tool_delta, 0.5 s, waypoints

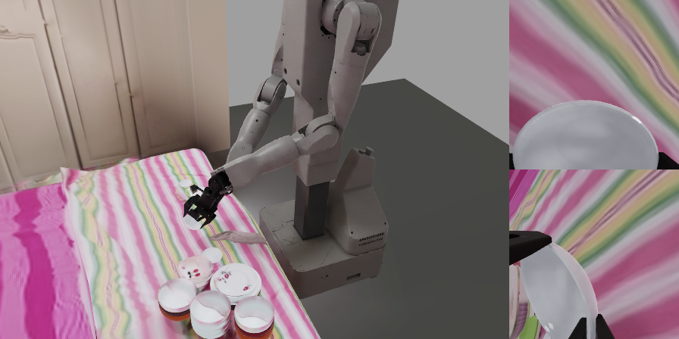R -229 1230 1447, -57 45 -69, -13 78 61, 5. L -241 1212 1414, -51 86 -5, -81 -45 38, 78. Base. Camera 1315, 0 56 83, 100 0 0

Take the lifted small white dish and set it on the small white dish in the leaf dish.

R504502501500499499496 L498495501500499501512 B500500500
